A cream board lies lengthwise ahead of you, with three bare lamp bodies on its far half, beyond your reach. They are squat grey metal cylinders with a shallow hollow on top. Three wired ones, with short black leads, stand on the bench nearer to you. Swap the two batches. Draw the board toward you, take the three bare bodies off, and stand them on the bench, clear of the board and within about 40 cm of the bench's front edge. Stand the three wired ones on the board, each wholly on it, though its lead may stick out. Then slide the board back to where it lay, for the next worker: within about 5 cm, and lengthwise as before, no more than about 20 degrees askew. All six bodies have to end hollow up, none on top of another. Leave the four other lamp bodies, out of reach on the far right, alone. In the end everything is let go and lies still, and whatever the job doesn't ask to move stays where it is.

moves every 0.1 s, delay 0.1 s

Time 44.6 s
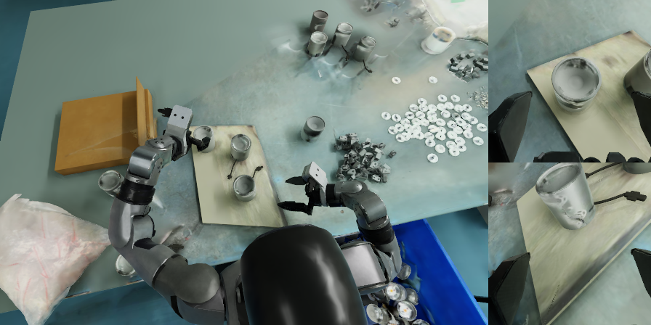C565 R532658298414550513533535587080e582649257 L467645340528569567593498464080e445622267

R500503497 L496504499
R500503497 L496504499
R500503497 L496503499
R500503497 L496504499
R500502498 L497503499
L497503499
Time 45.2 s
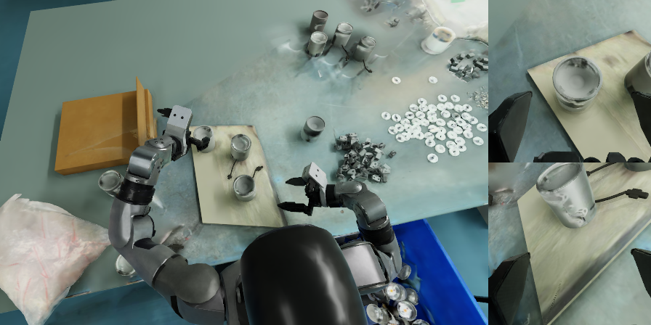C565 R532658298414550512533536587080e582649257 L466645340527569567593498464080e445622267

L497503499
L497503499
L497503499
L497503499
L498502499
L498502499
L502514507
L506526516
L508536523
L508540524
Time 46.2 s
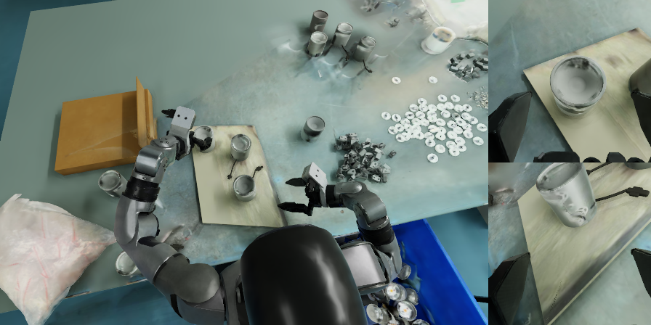C565 R532658297414550512534537587080e582649257 L468651344527570566593497464080e447624269

L505535520
L502528517
L500516509
L500508504
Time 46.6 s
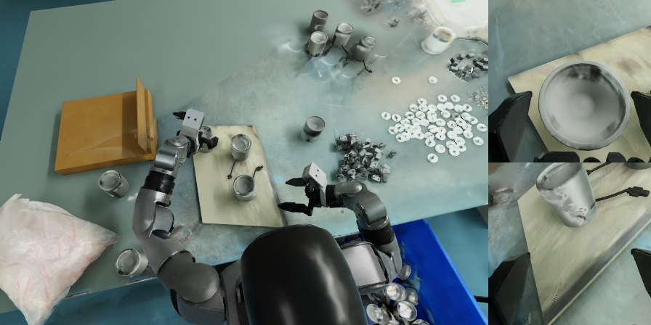C565 R532658297414550512534537587080e582649257 L470663350527570566594497465080e453629274

hold
hold
hold
hold
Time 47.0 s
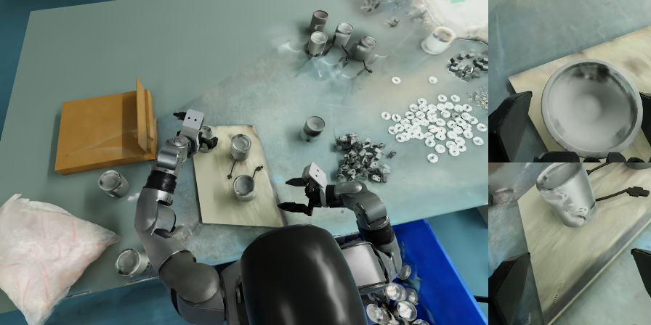C565 R532658297414550512534537587080e582649257 L469663351526570567594498466080e453629274

hold
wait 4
L501499500500500500460
L501499500500500499460
L501499500500500499460
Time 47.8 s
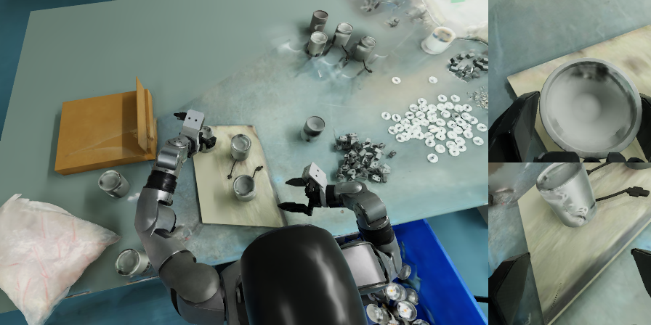C565 R532658297414550512534537587080e582649257 L470663351526570566594498465064e453629274

L501499500500500500460
L500499500500500500460
L500499500500500500460
hold
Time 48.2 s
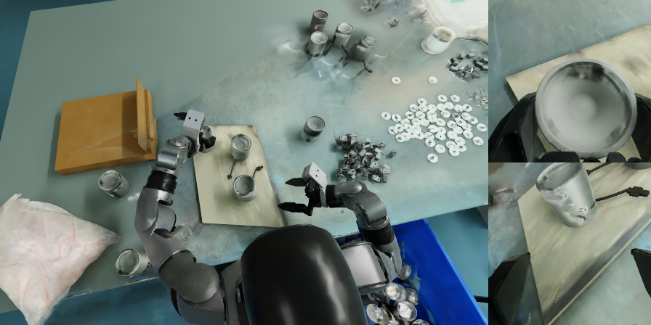C565 R532658297414550512534537587080e582649257 L470663351527570566594498465062e453629274

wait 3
L497487494
L495475488
L489474467500498499490
L486480450501496498490
L488490436500496498490
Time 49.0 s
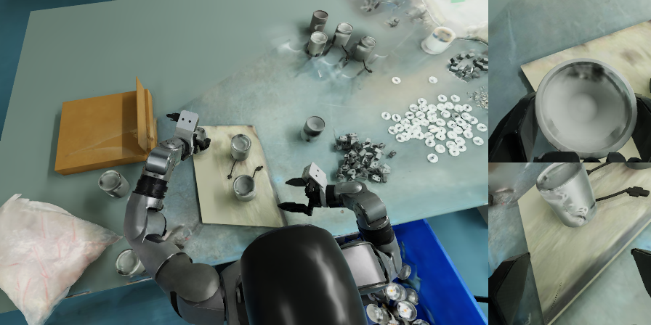C565 R532658297414550512534537587080e582649257 L463659340522572566595498469062e446627265

L488489435502496498490
L490485437504496498490
L484483440505495498490e486488431
L478480447507494498490e495485431
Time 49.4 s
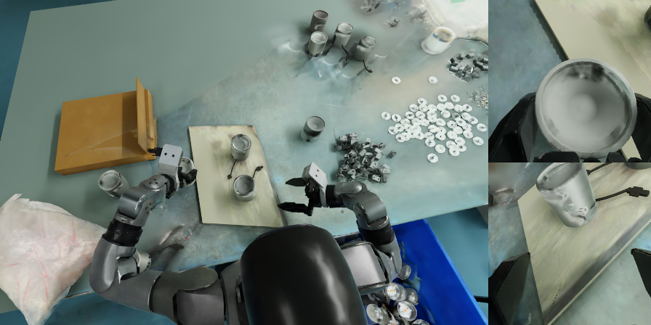C565 R532658297414550512533537587080e582649257 L456660314517575564597497477062e438627242

L470483450506492499490
L458481460508491502490
L451480468510490503490
L457499477507492505490
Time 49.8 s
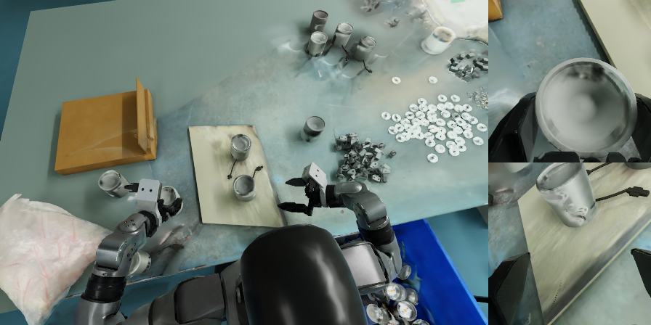C565 R532658297414550512533537587080e582649257 L447659298515572568599493486062e439626222

L471517481503496504490
L486521491502499503490
L492521493
L496513495
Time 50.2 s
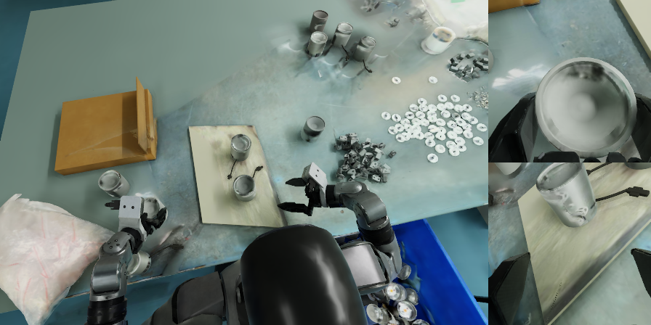C565 R532658297414550512533537587080e582649257 L438662292509569572600496491062e444631214

L497508495
L497505496
L498504496
L498504496
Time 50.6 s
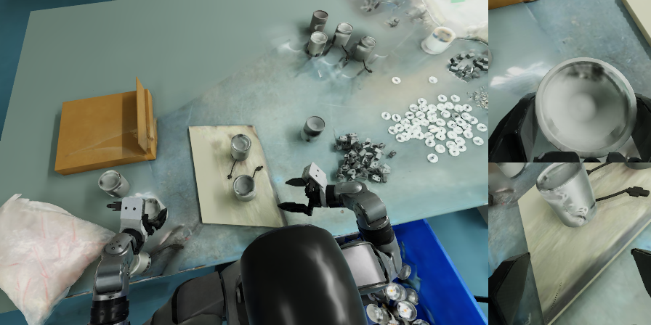C565 R532658297414550512533537587080e582649257 L438664292509568572600497491062e444632214

L498503496
L498503496
L498503496
L498503496
L498503496
L498502497
